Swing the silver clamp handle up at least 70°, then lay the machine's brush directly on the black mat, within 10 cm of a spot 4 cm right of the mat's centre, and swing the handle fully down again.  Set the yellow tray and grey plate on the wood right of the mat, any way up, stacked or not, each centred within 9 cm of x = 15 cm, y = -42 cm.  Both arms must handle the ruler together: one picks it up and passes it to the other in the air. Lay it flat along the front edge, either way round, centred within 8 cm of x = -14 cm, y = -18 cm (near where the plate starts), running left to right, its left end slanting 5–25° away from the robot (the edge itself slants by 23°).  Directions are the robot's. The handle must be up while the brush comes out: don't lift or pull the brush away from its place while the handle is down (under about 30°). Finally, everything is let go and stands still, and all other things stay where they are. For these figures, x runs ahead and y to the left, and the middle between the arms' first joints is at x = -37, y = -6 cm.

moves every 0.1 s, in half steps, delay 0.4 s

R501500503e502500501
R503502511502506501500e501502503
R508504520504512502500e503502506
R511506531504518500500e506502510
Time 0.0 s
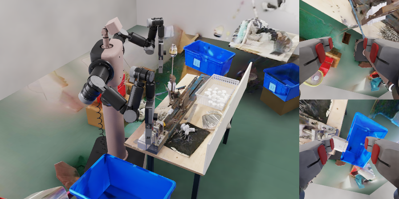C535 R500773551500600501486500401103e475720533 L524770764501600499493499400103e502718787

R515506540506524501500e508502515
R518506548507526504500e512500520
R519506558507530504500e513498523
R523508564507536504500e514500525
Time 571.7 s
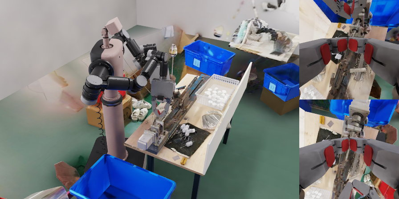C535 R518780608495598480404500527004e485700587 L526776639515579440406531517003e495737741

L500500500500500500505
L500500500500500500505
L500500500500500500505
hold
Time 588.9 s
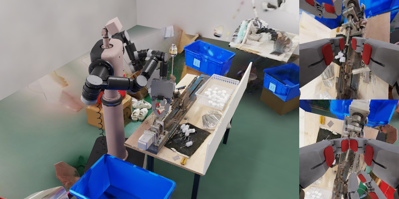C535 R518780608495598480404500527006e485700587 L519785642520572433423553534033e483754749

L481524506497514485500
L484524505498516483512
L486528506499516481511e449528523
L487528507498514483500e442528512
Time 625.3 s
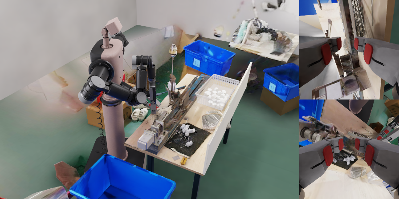C535 R507781627506599513507487599043e484723577 L519820688580525446491595530051e393755763

R494522508507536504500
R494522508508536502500
R494524508508536502500
R494524506507536504500
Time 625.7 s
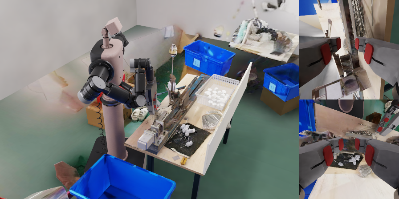C535 R506785629508598516534482592043e482729577 L519820688580525446491595530047e393755763

R495524504509536505500 L500500500500500500506
R497524505509536505500
R497526505507534504500 L500500500500500500505
R497528505507534504500
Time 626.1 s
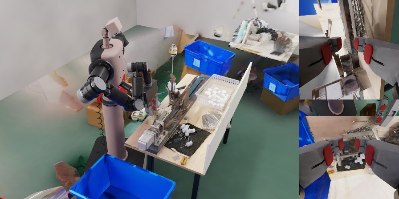C535 R505789631511598519558478578043e479736578 L519820688580525446491595530053e393755763

R496528503504520502500e475532509
R499528502e478526507 L500500500500500500505
R498528504
R499530502 L500500500500500500506
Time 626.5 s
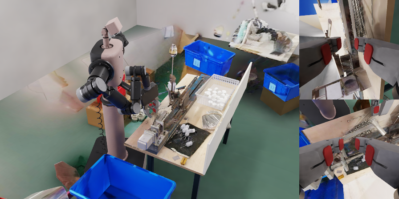C535 R505795632514597521578476558043e475742578 L519820688580525446491595530048e393755763

R500528500
R500526500e481520506
R500524500e478522511
R498514504
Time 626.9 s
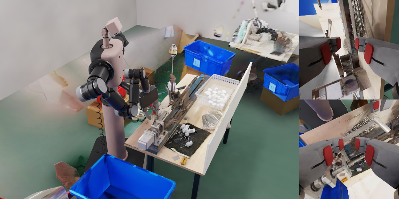C535 R505800633515596522579475556043e471747578 L519820688580525446491595530049e393755763

R499512502 L500500500500500500506
R500514500
R500516500
R500514500e483514511
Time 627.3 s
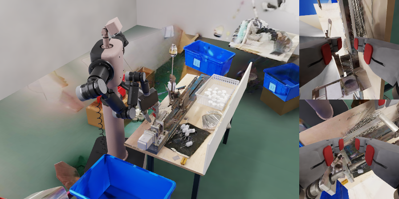C535 R505805632514597521579476557043e468751578 L519820688580525446491595530053e393755763

R500514500e480514517
R498512504 L500500500500500500507
R500510500
R501510498
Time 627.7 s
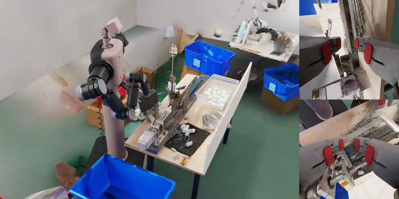C535 R505808632515597521578476557043e466752578 L519820688580525446491595530045e393755763

R500510500
R500508500e487508511
R500506500e485508515 L500500500500500500507
R500506504
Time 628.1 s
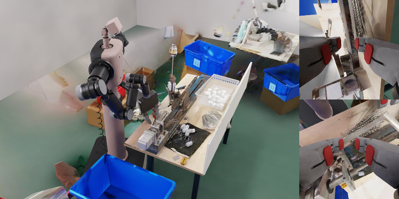C535 R505810633514597522579475557043e464754579 L519820688580525446491595530051e393755763

R500506500
R500506500
R500504500
R500504500 L500500500500500500506
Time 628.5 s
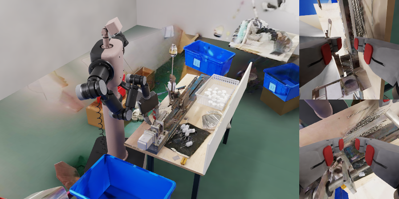C535 R505812633514597521579476557043e462755580 L519820688580525446491595530052e393755763

R500506500e490506511
R500506500e489506512
R499504502
R500504500
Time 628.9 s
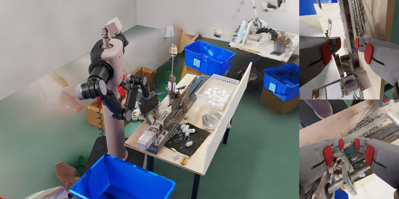C535 R505812633514597522579475557043e462756580 L519820688580525446491595530046e393755763

R500506500 L500500500500500500505
R500506500
R500504500 L500500500500500500505
hold
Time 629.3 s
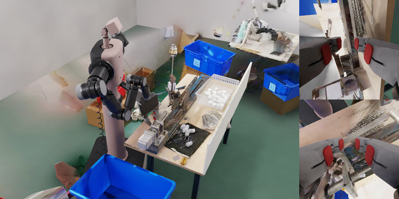C535 R505813633514597522579476557043e460756581 L519820688580525446491595530052e393755763

hold
hold
hold
L500500500500500500506
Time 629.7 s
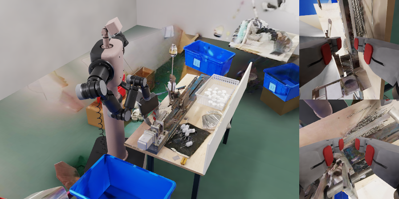C535 R505814633514597522579475557043e460757581 L519820688580525446491595530049e393755763

hold
hold
hold
hold
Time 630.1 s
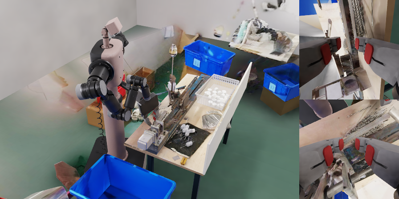C535 R505814633514597522579475557043e460757581 L519820688580525446491595530049e393755763

L500500500500500500506
hold
hold
hold
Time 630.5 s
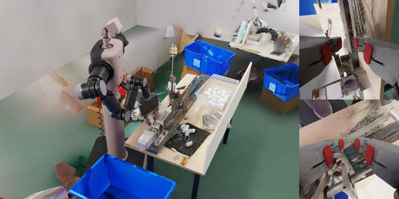C535 R505814633514597522579475557043e460757581 L519820688580525446491595530053e393755763

hold
L500500500500500500507
hold
L500500500500500500505
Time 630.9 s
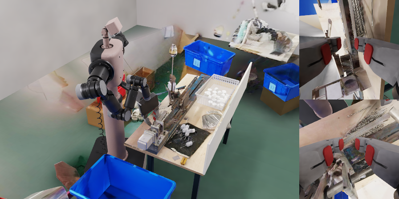C535 R505814633514597522579475557043e460757581 L519820688580525446491595530046e393755763

hold
hold
hold
hold
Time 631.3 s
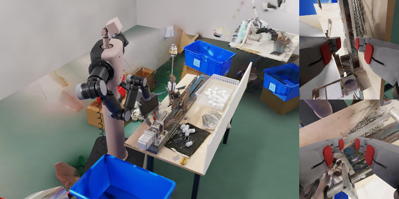C535 R505814633514597522579475557043e460757581 L519820688580525446491595530048e393755763

L500500500500500500506
hold
hold
hold
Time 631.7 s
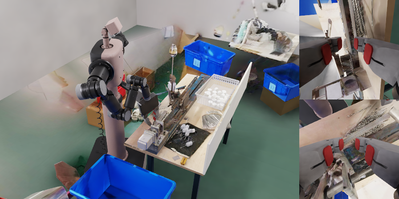C535 R505814633514597522579475557043e460757581 L519820688580525446491595530052e393755763

hold
L500500500500500500507
hold
hold
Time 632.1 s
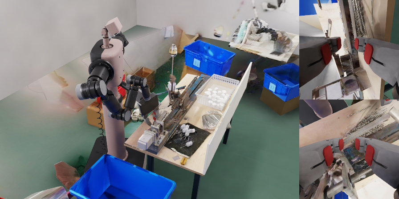C535 R505814633514597522579475557043e460757581 L519820688580525446491595530046e393755763

hold
hold
L500500500500500500507
hold
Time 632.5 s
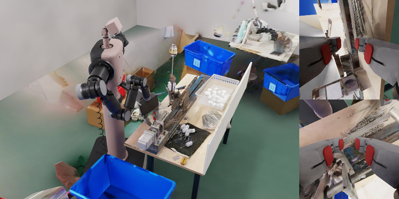C535 R505814633514597522579475557043e460757581 L519820688580525446491595530050e393755763

hold
hold
hold
L500500500500500500505
